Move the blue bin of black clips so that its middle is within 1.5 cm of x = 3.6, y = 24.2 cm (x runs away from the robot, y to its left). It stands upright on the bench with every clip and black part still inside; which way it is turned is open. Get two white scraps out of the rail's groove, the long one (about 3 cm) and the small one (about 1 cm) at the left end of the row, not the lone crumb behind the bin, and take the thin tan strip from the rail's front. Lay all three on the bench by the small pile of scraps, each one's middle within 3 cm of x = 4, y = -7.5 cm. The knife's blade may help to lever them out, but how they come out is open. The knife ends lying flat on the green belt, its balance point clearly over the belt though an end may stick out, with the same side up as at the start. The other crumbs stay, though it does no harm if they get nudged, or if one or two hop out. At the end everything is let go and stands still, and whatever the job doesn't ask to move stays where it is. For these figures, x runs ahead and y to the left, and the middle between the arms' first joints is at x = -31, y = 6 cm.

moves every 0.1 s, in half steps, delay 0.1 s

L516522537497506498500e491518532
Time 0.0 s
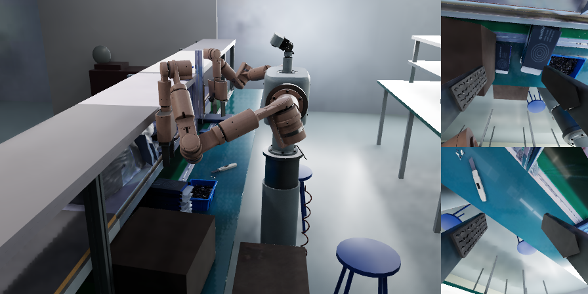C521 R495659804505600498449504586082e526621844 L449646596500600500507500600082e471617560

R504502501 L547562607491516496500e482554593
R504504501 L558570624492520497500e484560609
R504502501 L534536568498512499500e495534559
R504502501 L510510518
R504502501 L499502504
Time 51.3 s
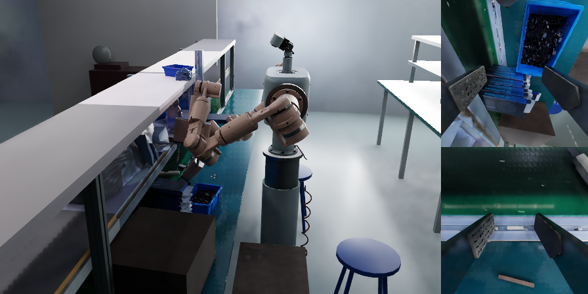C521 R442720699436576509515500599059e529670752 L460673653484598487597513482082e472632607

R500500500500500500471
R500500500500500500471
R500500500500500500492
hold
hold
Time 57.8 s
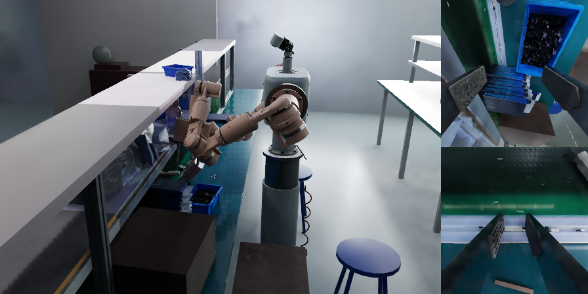C521 R442722700435576509515500599031e529671753 L460673653484598487597513482082e472632607

R500502500500500500533
R500502500500500500509
hold
R500492500
R500482500
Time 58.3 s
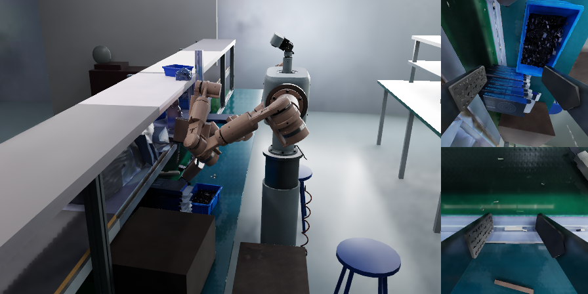C521 R442722700435576509515500599063e529671753 L460673653484598487597513482082e472632607

R498486499
R498494499
R500498500
hold
hold
R500500500500500500467
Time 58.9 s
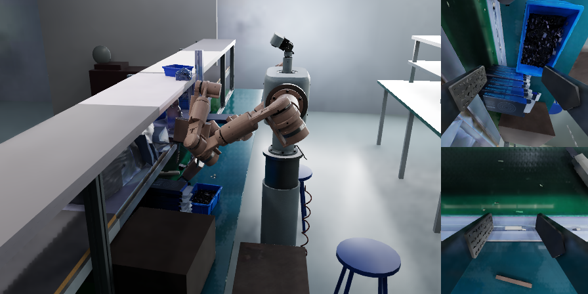C521 R442720700436576509515500599063e529670753 L460673653484598487597513482082e472632607

R500500500500500500467
R500500500500500500491
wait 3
R501502498
R499504497
R499504497
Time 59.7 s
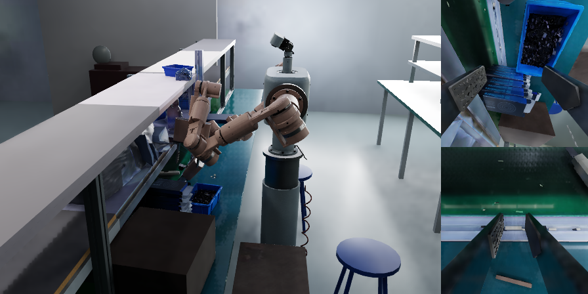C521 R442721700436576509515500599031e529670753 L460673653484598487597513482082e472632607

hold
R501502498
R500504500
R500504500
R500504500
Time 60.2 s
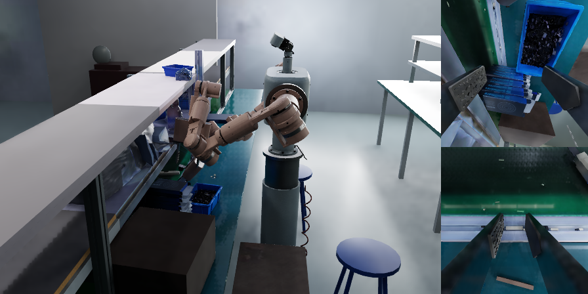C521 R442721700436576509515500599031e529670753 L460673653484598487597513482082e472632607

R500504500
R500504500
R500504500
R499504502
R500504500
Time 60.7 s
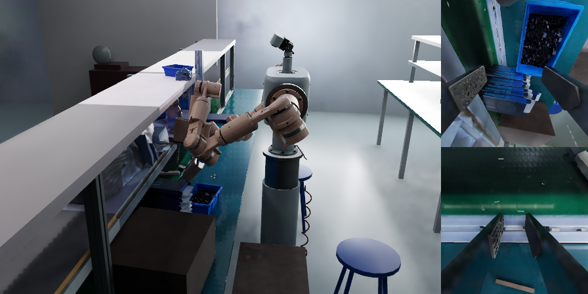C521 R442722700435576509515500599031e529671753 L460673653484598487597513482082e472632607

hold
R500500500
hold
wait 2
R500502500500500500535
R500504500500500500535
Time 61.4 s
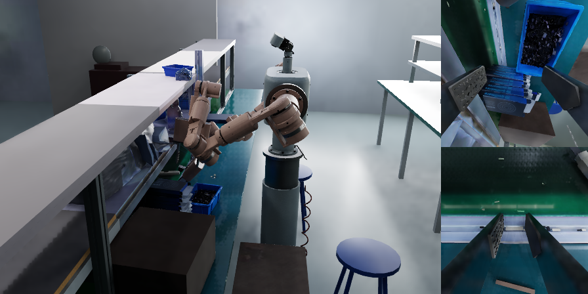C521 R442722699435576509514501599055e529671753 L460673653484598487597513482082e472632607

R502502501500500500510
hold
R501492503
R499480502
R499484502
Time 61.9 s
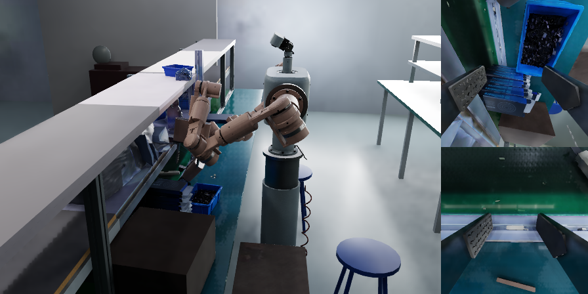C521 R442721700436576509515500599065e529671753 L460673653484598487597513482082e472632607

R500494500
hold
hold
R498500499500500500465
R500500500500500500465
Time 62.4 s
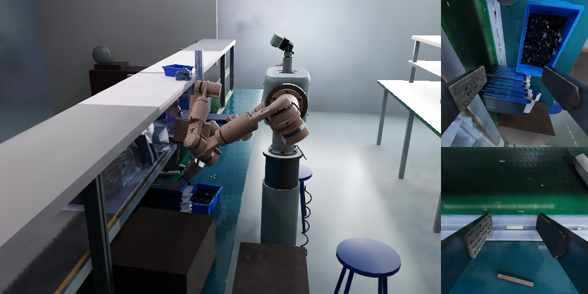C521 R442720700435576509515501599053e529670753 L460673653484598487597513482082e472632607

R500500500500500500490
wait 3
R500502500
R499504502
R499504502
R499504502
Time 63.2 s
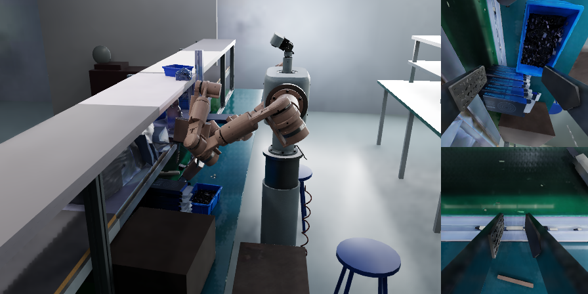C521 R442720700435576509515501599030e529670753 L460673653484598487597513482082e472632607

R500504500
R500504500
R500504500
hold
R500504500
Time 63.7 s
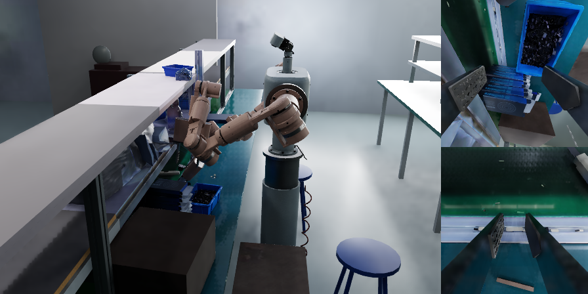C521 R442721700435576509514501599030e529670753 L460673653484598487597513482082e472632607

R500506500
R500506500
hold
hold
hold
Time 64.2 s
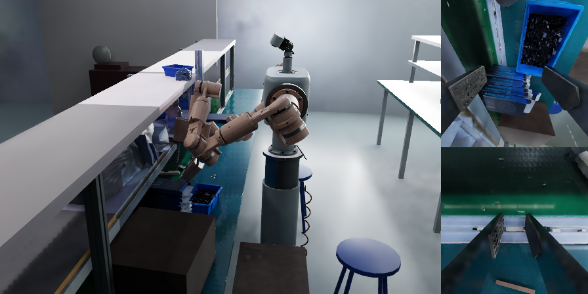C521 R442722700435576509514501599030e529671753 L460673653484598487597513482082e472632607

hold
R502498501
R502496501
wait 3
R503502499500500500493
R503504499500500500493
hold
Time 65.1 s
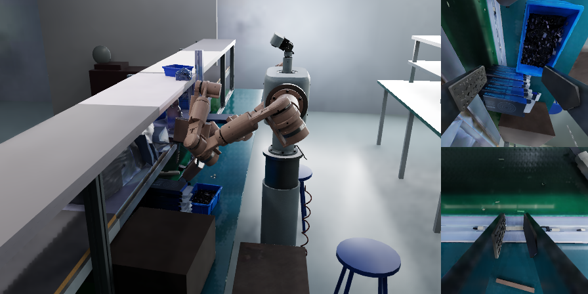C521 R442722700435576509514501599024e529671753 L460673653484598487597513482082e472632607

hold
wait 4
R500498500500500500495
R500496500500500500495
R500494500500500500495
R500494500500500500495
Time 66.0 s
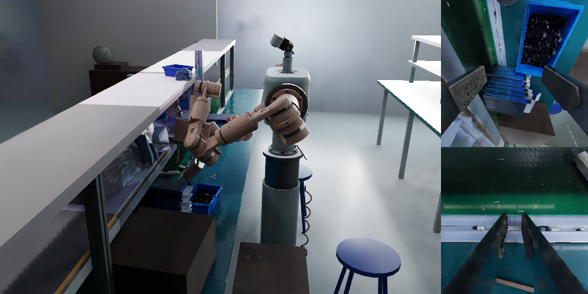C521 R442721700435576509515501599017e529671753 L460673653484598487597513482082e472632607

R500492500500500500495
R498490499500500500495
R498482499500500500495
R500474500500500500495
R514450512500500500495
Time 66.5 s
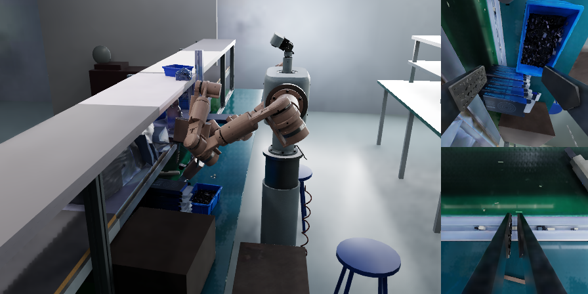C521 R443718700436576510515500599003e528670753 L460673653484598487597513482082e472632607

R526430522
R515456517
R501488506e491496511
Re493496507
hold
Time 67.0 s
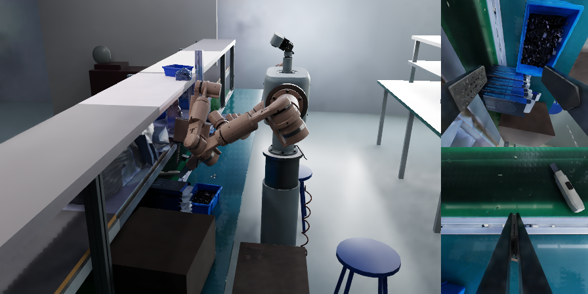C521 R446709703435576509515501599000e527670755 L460673653484598487597513482082e472632607

hold
hold
R495508497500500500530
R493516493500500500530
R494516491500500500511
R494514491
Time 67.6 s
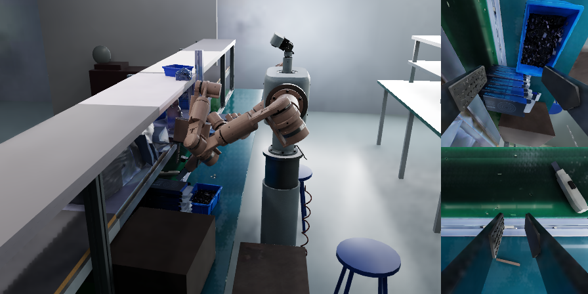C521 R445712702436576509515500599030e526669755 L460673653484598487597513482082e472632607

R493512493
R493510493
R496508495
R498508496
R497510498
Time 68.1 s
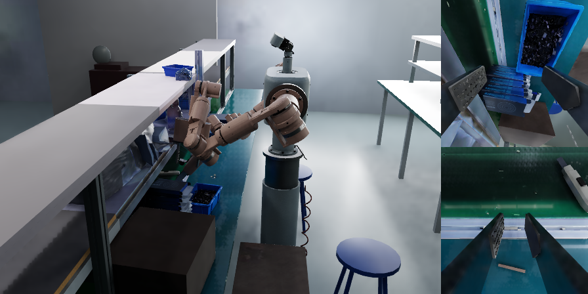C521 R443715701436576509515500599030e527669754 L460673653484598487597513482082e472632607

R497510498
R499508497
R499508497
R498506496
R499506497
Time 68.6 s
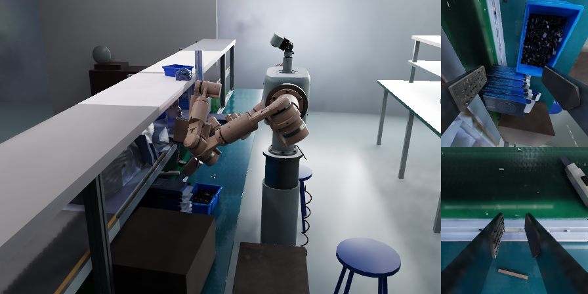C521 R442716701436576509515500599030e527669754 L460673653484598487597513482082e472632607

R499506497
R498506499
R498504499
R501504498
R501504498
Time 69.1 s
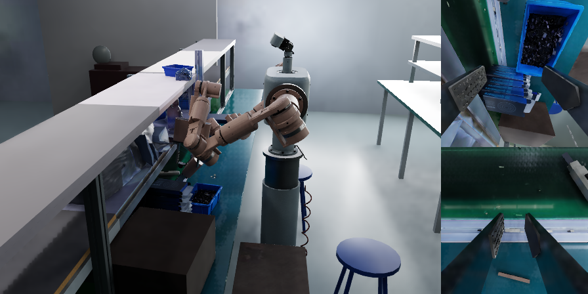C521 R442718700435576509515500599030e527669753 L460673653484598487597513482082e472632607

R500504500
R500504500
R500504500
R500506500
R500506500
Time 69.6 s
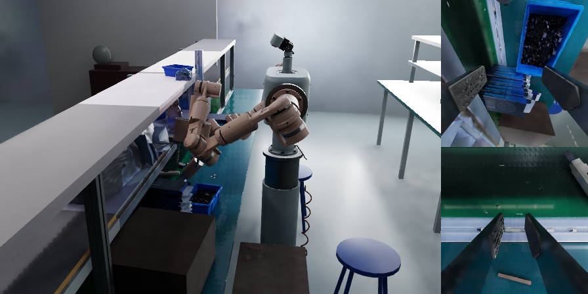C521 R442719700435576509515501599030e527669753 L460673653484598487597513482082e472632607

R501504498
R501504498
hold
hold
hold
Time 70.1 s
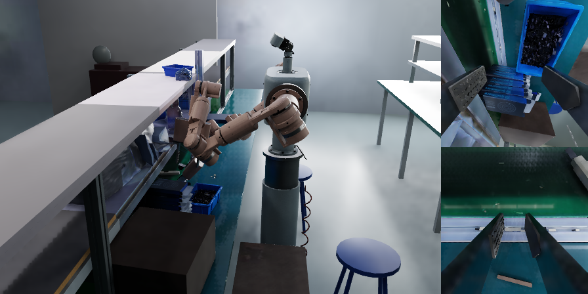C521 R442720700435576509515500599030e528670753 L460673653484598487597513482082e472632607

hold
R501502498
R499502497
R499502497
R501504498
R501504498
hold
R500502500
